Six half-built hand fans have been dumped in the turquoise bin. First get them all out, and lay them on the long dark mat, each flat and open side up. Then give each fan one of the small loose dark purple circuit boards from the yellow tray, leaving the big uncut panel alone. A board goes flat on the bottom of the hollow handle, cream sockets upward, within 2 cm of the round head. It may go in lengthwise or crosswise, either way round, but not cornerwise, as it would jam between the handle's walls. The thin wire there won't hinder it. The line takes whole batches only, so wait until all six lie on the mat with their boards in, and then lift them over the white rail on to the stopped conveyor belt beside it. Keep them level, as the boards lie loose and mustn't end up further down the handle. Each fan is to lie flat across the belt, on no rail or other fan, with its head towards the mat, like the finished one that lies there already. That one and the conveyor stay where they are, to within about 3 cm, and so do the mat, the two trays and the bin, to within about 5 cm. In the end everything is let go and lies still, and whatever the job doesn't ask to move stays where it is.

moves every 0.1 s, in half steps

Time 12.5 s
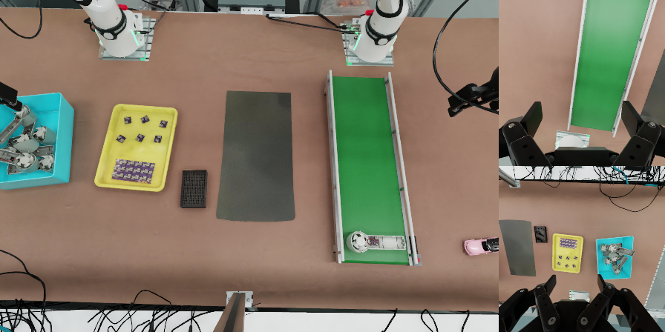C571 R363649336504599510400504498088e364600444 L622648335505600505401505490089e626596448

R488518500498490502500
R474534503497482505500
R446570505496462509500
R421600512494446511500
R400624522495432515500
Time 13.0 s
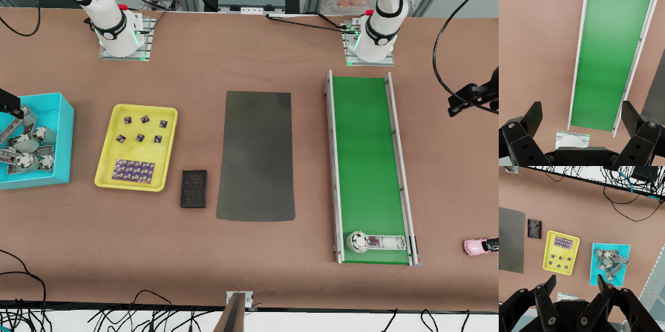C571 R356660333498600509402500479088e363600445 L622648335505600505401505490089e626596448

R392636532495424517500
R389638538498420519500
R392638540498418519500
R394636540500416520478
R393636538502416522478
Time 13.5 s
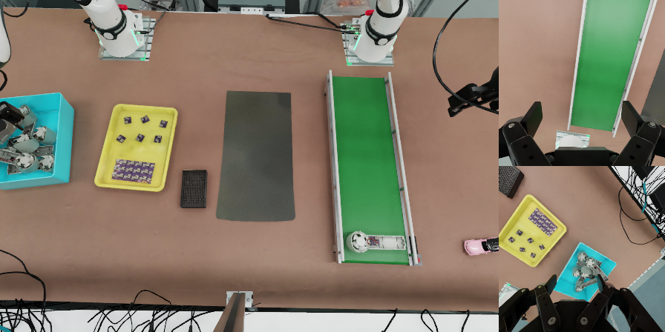C571 R335688336483598505425490434077e361598450 L622648335505600505401505490089e626596448

R395634537506416521479
R396634533509418523500
R394630529511420522500
R388632522513424524500
R377614518512438518500
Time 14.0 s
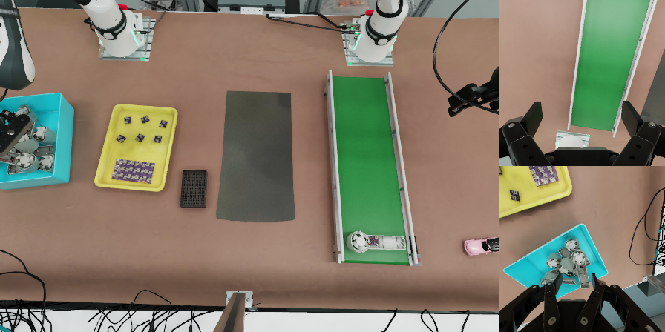C571 R315713341468595499468488406066e358598449 L622648335505600505401505490089e626596448

R366596514511452514500
R369564510506470509500
R379538506503482505500
R409518502501490504500
R432504495499492504500
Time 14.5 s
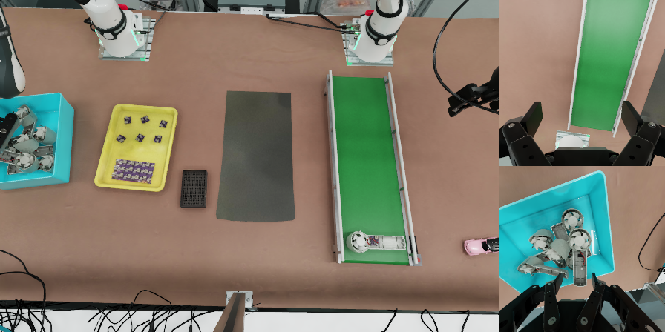C571 R294726346465594498483491402066e353602443 L622648335505600505401505490089e626596448

R461496487499494504500
R479494486
R487494484
R489496486
R489496486
R489496486
R489496486
R489496486
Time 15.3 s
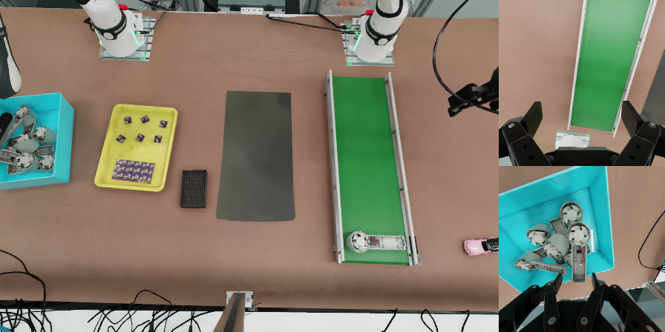C571 R291725345464593497484491402066e352602443 L622648335505600505401505490089e626596448

R489498488
R492500491
R495502495
R496502499
hold
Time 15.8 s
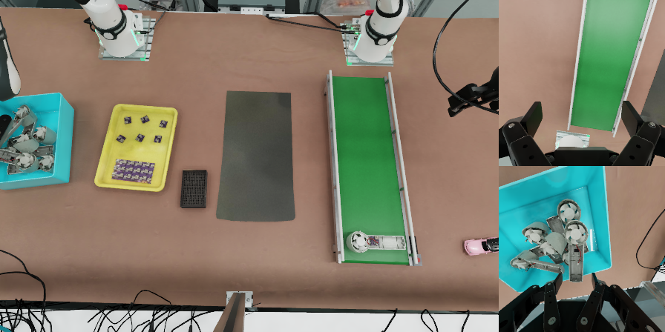C571 R290725344464593496486491401066e352603441 L622648335505600505401505490089e626596448

R498498502
R499498504
R500498502
R500498502
R502498502
R502498502
R502498502
R502498502
R500498502
R502498502
R502498502
R500498502
R507514503498502498500
R511530502497502496500
R515556503497502495489
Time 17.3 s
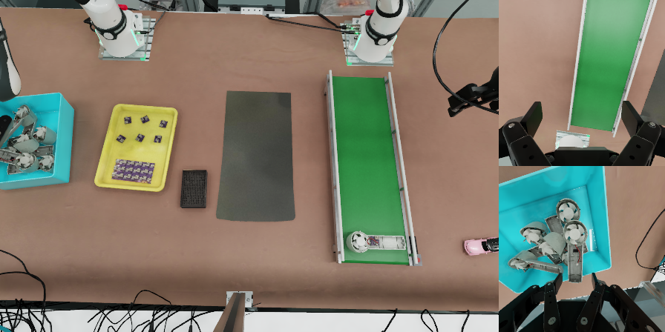C571 R290727343464593496486490401065e352603440 L622648335505600505401505490089e626596448

R520578506496502493489
R514582507496504493490
R506578509497506495500
R502560508497508496500
R497544507498508498500
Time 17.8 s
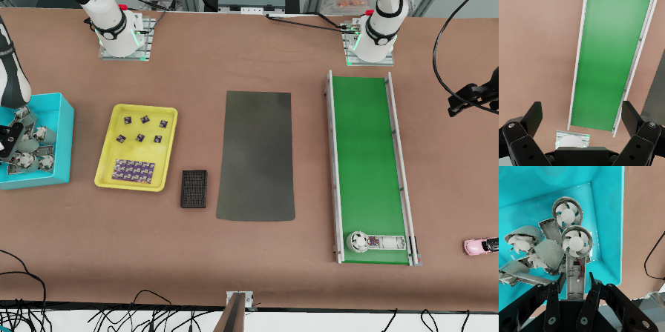C571 R290740343466594495487490401055e349607434 L622648335505600505401505490089e626596448

R497528505498506498500
R496520501496506501500
R498510500496506501500
R498506500498506500500
R502502502498506500460
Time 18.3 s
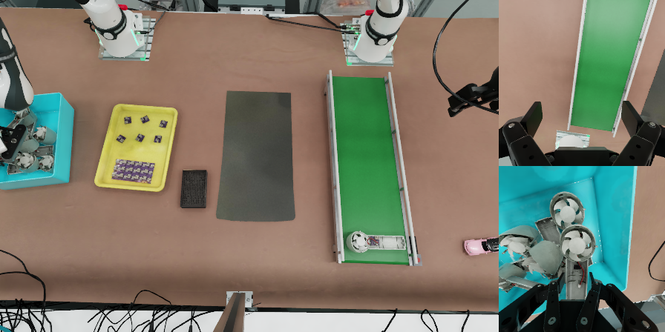C571 R290743344467594495487490401054e349609432 L622648335505600505401505490089e626596448

R502500500498506500460
R502500500498506500460
R502500500498506500460
R502500500498506500460
R502500500498506500460
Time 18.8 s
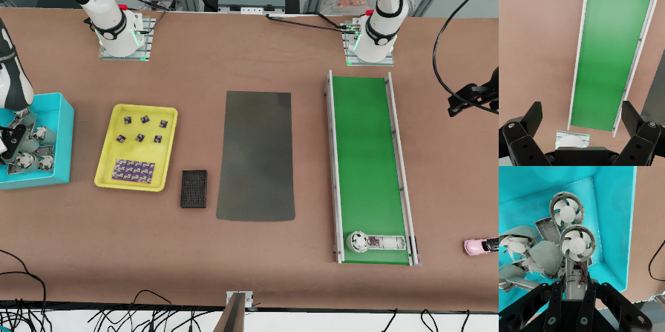C571 R290743344467594495487490401043e349609432 L622648335505600505401505490089e626596448

R502500500498506500490
hold
hold
hold
R502484500
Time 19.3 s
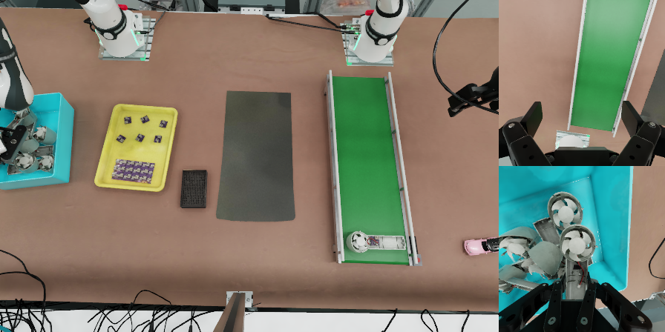C571 R289743344466594494485489402043e349609433 L622648335505600505401505490089e626596448

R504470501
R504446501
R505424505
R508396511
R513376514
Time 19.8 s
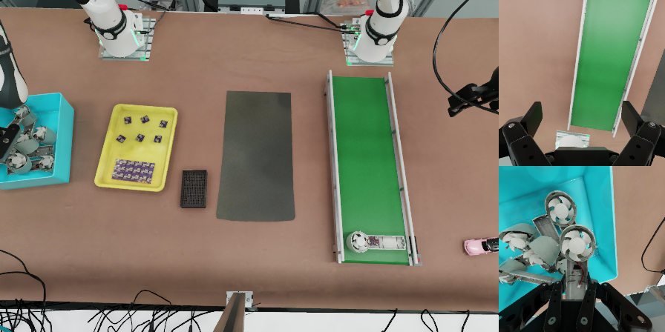C571 R288737342465593494484487402043e349607434 L622648335505600505401505490089e626596448

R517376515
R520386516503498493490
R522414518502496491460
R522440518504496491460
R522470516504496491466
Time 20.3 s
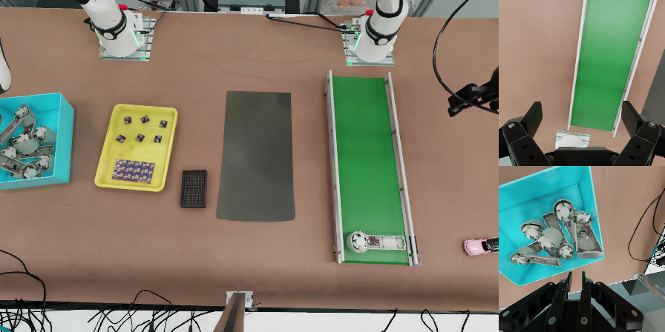C571 R287717342463593493484486402020e352601444 L622648335505600505401505490089e626596448

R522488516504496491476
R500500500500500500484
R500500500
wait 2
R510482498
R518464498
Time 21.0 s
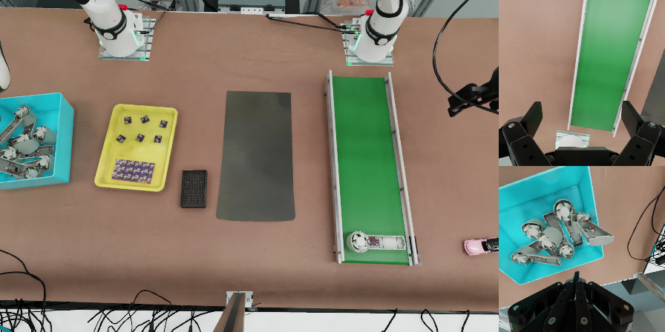C571 R287716341463592493483486402000e353601445 L622648335505600505401505490089e626596448

R540434496502500502500
R563408498505500503500
R596414493511500514500
R622428486517500525500
R639460481523500534540
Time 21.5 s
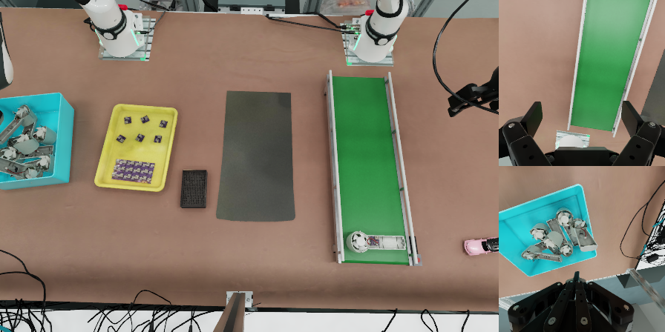C571 R296705338457590495484487402000e356599448 L622648335505600505401505490089e626596448

R644486473526500540540
R626516467529500543540
R604540459532500547540
R557570458531502541536
R519592462527502535522
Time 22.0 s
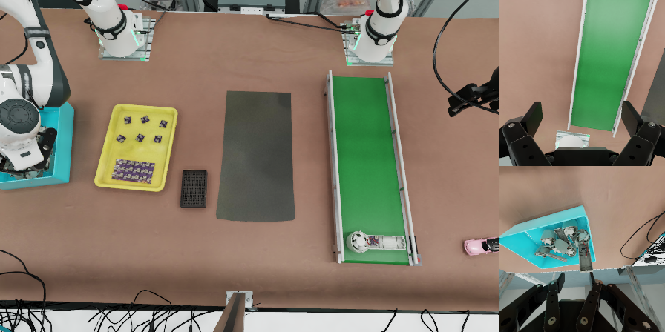C571 R320707333432573509487500401061e364605436 L622648335505600505401505490089e626596448

R486598468522502528508
R469592478519504523500
R471566485516504517500
R478544490513502514500
R489516496508502509500
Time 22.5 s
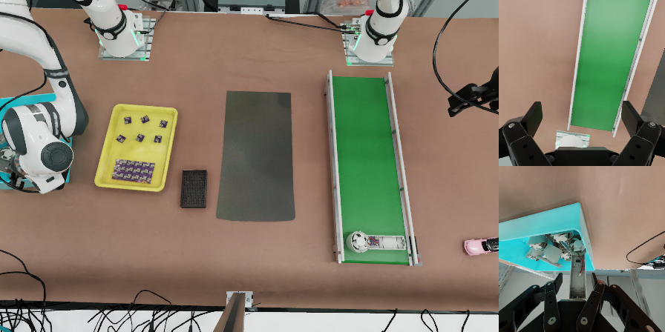C571 R316724328424564515486507401066e366616421 L622648335505600505401505490089e626596448

R498498500505502505500
R503488505505502503500
R504484507505502503500
R504488509505502503500
R506490511507500503500
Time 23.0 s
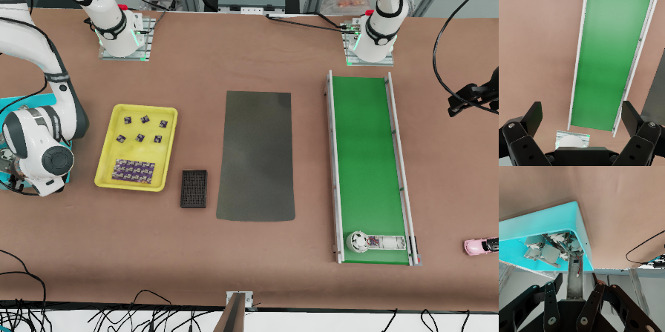C571 R315725327423562515486507401066e366618419 L622648335505600505401505490089e626596448

R507492513507500503500
R507492513507500503500
R505492513507500503500
R504492511507500503500
R504492511507500503500
R504494509
R504494509
R502494508
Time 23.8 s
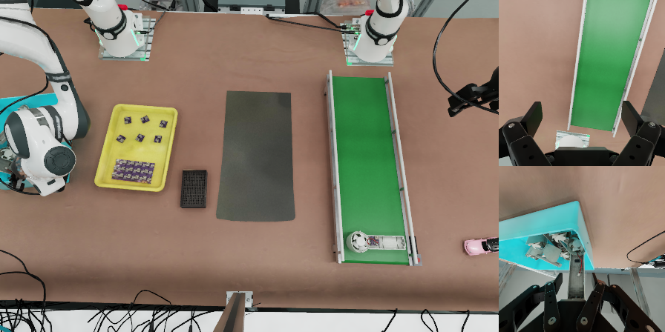C571 R316724328423561516485508401066e367618419 L622648335505600505401505490089e626596448

R502496508
R503498505
R501498506
R487508509
R474520511
R458534514
R448544516502498498500
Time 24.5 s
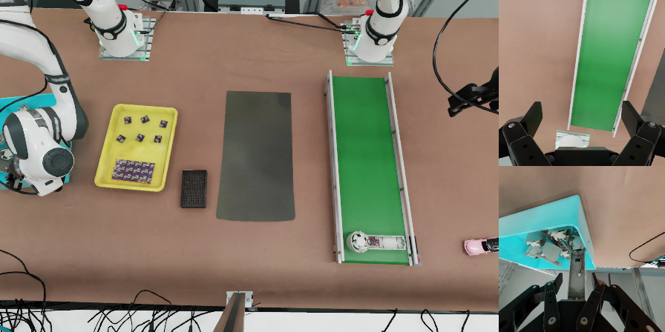C571 R313725328422560517484508402066e366618418 L622648335505600505401505490089e626596448

R454546515
R462542516
R472532514
R482526512
R492518510
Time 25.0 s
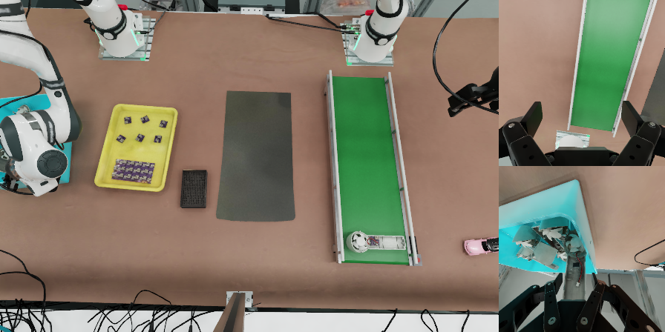C571 R305731330422560518485509402066e364620417 L622648335505600505401505490089e626596448

R496514509
R500512508497498496460
R500510508497498496460
R500510508497498496460
R500510508497498496460
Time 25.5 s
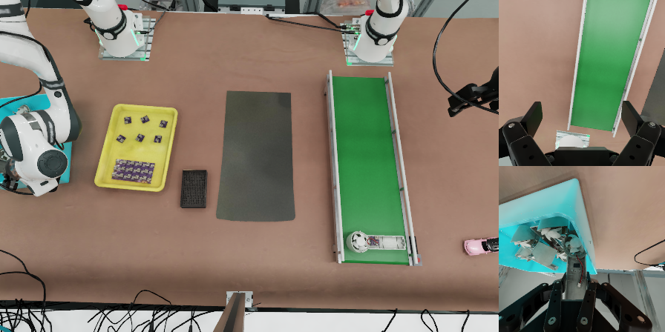C571 R305731330422560517485509401043e364620417 L622648335505600505401505490089e626596448

R500510508499500496460
R500510508499500496460
R500510508499500496460
R500510508
R500510508
R500510508
R502508510
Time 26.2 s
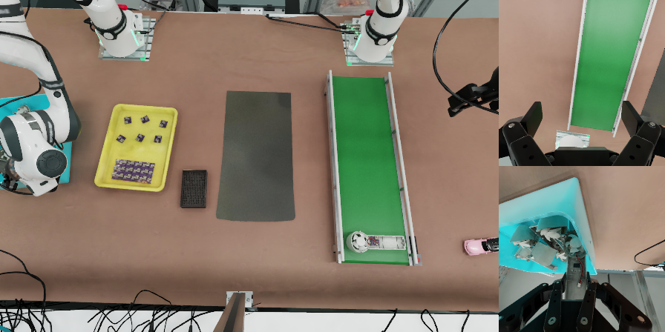C571 R304731330422560517485509401043e364620417 L622648335505600505401505490089e626596448

R504492509
R506478511
R507456513
R509434515
R509398516
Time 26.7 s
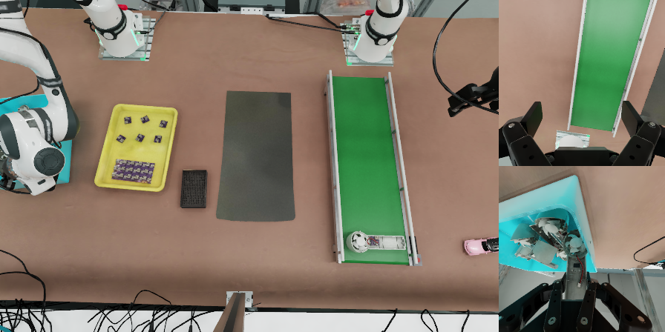C571 R304728330422560516485507401043e364619418 L622648335505600505401505490089e626596448

R508370519
R509362523
R513366526
R518396527505500495490
R520426527505500495490
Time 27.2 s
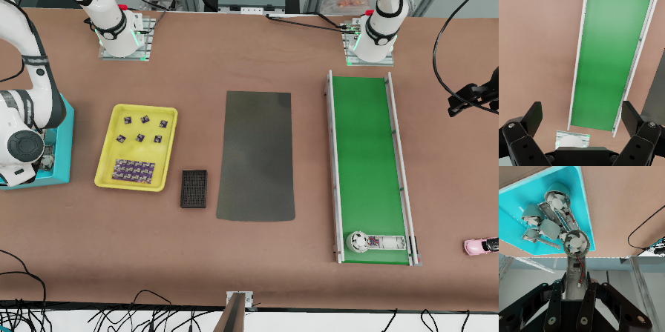C571 R303707330421560514486505401043e364611427 L622648335505600505401505490089e626596448

R519458525507500495490
R519478523507502495490
R518488521509502494490
R518490519507502495490
R518488517507502495490
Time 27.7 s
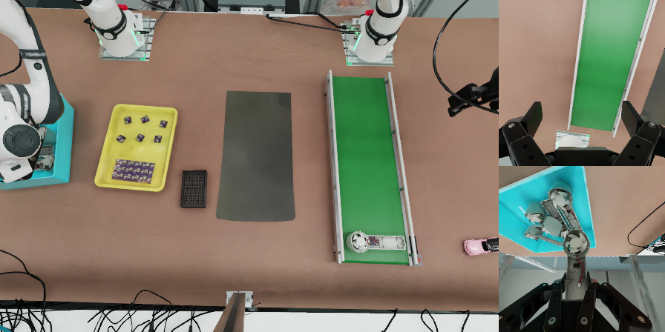C571 R303705331421560514487505401043e364609429 L622648335505600505401505490089e626596448

R517488515507502495490
R517486515507502495490
R517486515507502495490
R517486515507502495490
R517486515507502495490
R517486515507502495490
R515486511505502495490
R511488506
R505492503
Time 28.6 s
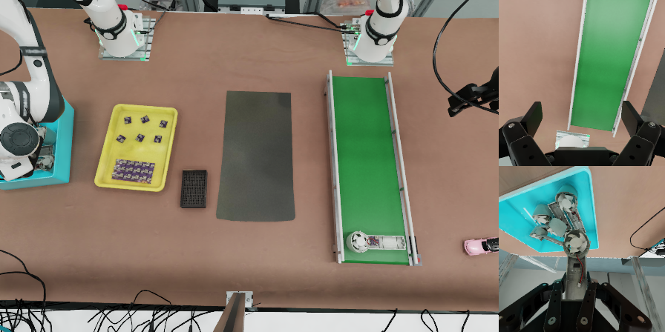C571 R305704332423561516486508401043e364608430 L622648335505600505401505490089e626596448

R502496502
hold
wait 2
R522500506496502499490
R543500512491504498490
R587500526480508494490
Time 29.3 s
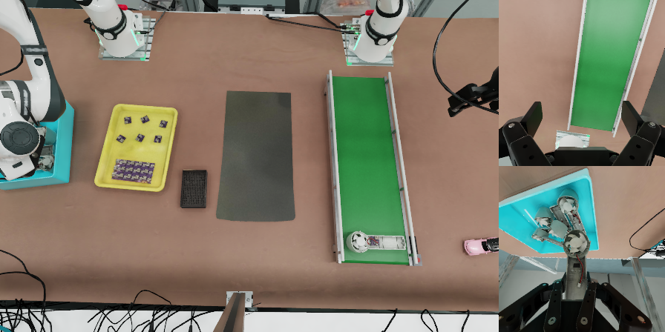C571 R308704333424563516485507401043e364607431 L622648335505600505401505490089e626596448

R624498539470512492490
R655496551461516489490
R671494560457518488490
R674494565456520486490
R671498568456522486490
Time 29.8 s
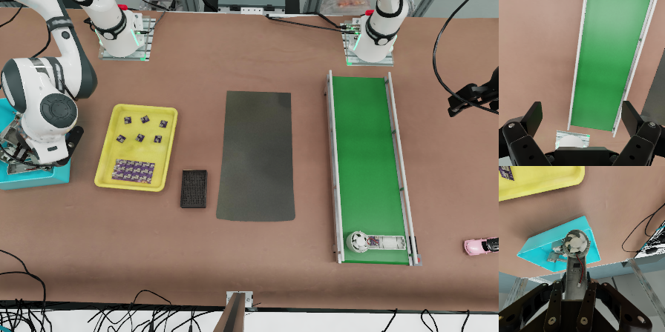C571 R338704340431572508476488404043e369602441 L622648335505600505401505490089e626596448

R668502564456524484490
R665508561456524484490
R666514557456524482490
R667518552455524480490
R667524550455526478490
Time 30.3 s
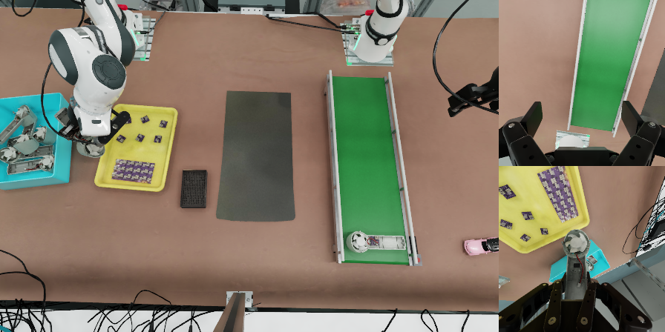C571 R368704350438579500463471412043e373598452 L622648335505600505401505490089e626596448

R667526548455526478490
R667528548457528478490
R669528548458528476490
R670530546460528473490
R670528544460528473490
